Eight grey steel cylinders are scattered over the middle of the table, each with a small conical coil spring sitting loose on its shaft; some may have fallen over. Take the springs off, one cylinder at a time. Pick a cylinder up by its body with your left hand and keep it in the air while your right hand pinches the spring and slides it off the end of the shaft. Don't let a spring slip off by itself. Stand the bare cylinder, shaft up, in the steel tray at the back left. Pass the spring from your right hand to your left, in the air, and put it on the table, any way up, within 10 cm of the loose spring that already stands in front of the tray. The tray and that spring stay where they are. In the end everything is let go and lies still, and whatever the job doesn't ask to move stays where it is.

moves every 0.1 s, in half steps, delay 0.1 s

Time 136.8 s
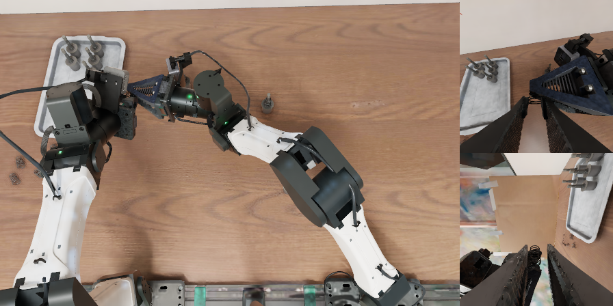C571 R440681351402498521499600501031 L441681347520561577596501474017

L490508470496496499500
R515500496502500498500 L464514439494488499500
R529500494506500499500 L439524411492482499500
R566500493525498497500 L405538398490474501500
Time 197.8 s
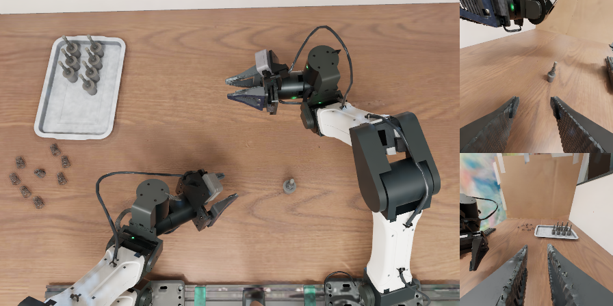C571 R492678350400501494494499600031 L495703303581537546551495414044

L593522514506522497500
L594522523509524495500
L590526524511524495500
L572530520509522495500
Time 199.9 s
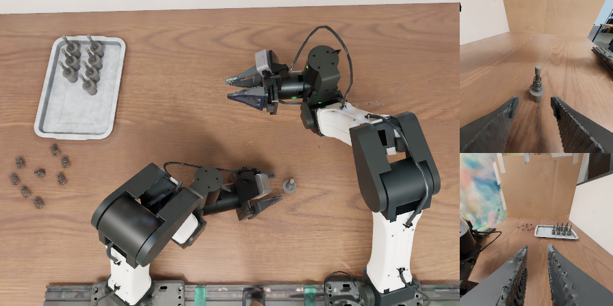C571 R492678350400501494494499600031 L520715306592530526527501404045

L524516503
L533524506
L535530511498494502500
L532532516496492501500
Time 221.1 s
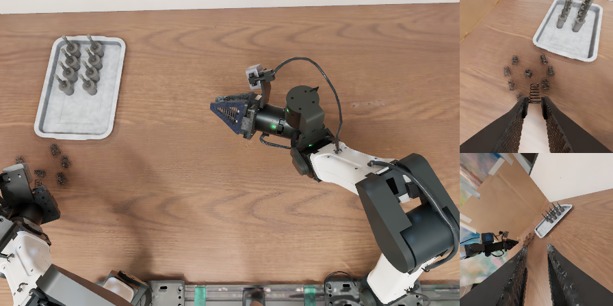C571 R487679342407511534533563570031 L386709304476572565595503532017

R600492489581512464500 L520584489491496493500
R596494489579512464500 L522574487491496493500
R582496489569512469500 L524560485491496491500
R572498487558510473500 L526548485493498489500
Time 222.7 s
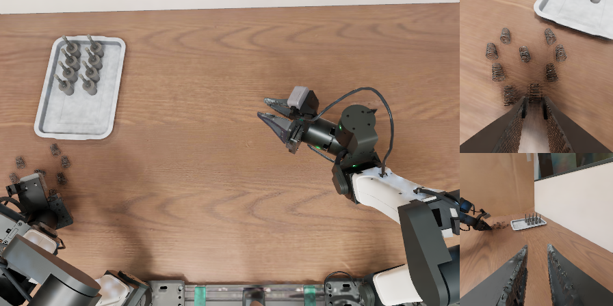C571 R510677338413508548548498588031 L387723303476575562594501535017

L502504498
L502504498
L502504498
L502502498
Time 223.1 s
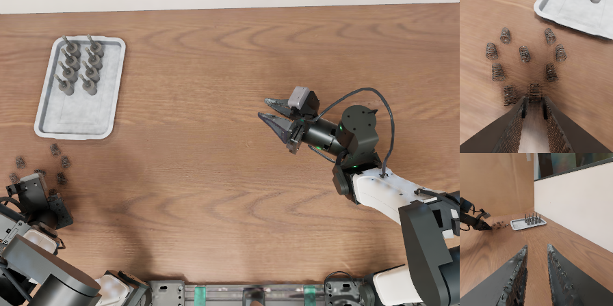C571 R510677338413509548548499588031 L387723303476575562594501535017

L502502498
L502502498
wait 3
L502502498500500500514
L500500498500500500514
L498498502502500500508
L491492507
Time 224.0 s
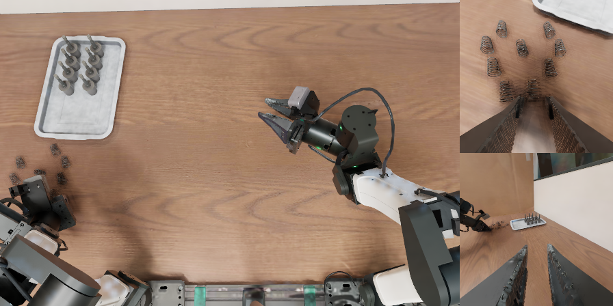C571 R510677338413509548549499587031 L388725302478576561594500535030

L493480505
L493468505
L494430503
L487394504505500507500
L475354509510500515500
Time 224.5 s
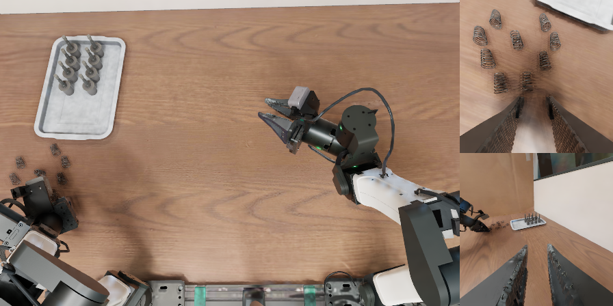C571 R510677338413509548549499587031 L392723300482580557594495535030

L469336508513500520500
L476350501512502518512
L478368495512502518512
L482398498510504515513
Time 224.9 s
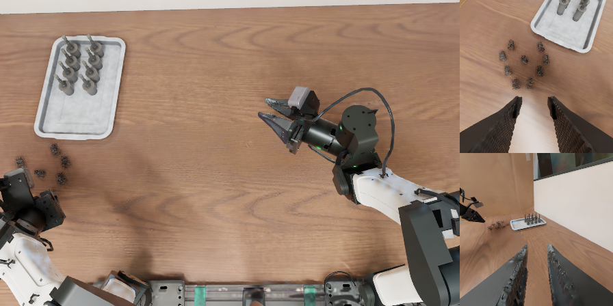C571 R510677338413509549549499587031 L392703298481580557593496536039

L486420502510504513508
L485440506510504513500
L487454508511504511500
L487458508511504511500
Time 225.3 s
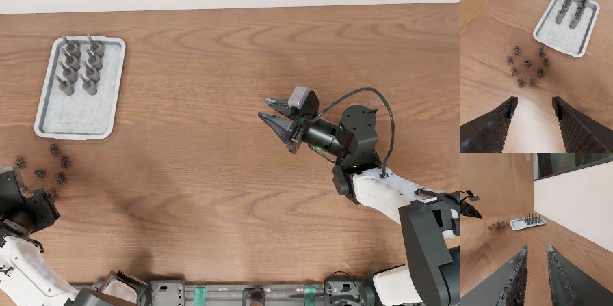C571 R510677338413509549549499587031 L391696297479579558593498536049

L487460508511504511500
L487460508511504510500
L489460509511504510500
L491468509509504509500
L497482506505504505500
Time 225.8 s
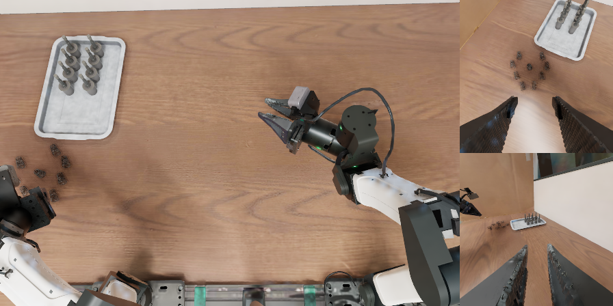C571 R510677338413509549549499587031 L390693298477577560593500536049

L498492502
L498496502
hold
hold
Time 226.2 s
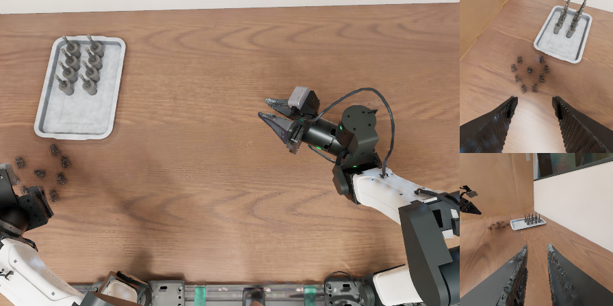C571 R510677338413509549549499587031 L389691298477575562594500534049

hold
hold
hold
hold
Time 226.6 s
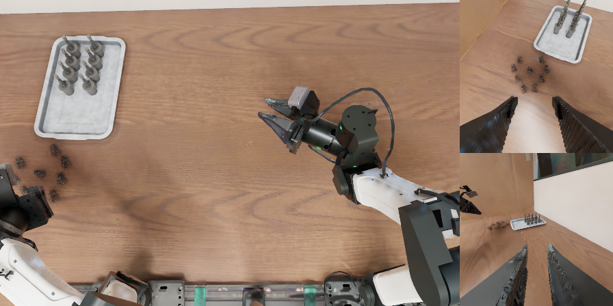C571 R510677338413509549549499587031 L389691298477575562594500534049

hold
hold
hold
hold
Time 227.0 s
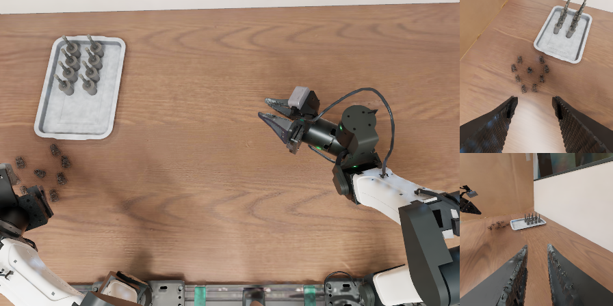C571 R510677338413509549549499587031 L389691298477575562594500534049

hold
hold
hold
hold
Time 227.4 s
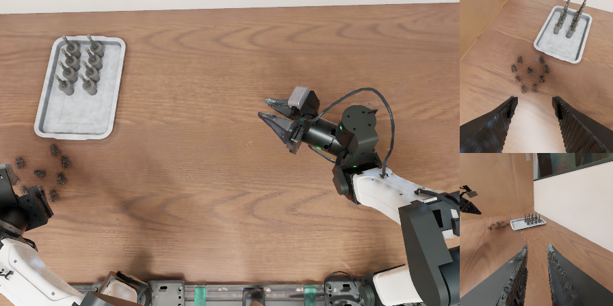C571 R510677338413509549549499587031 L389691298477575562594500534049

done
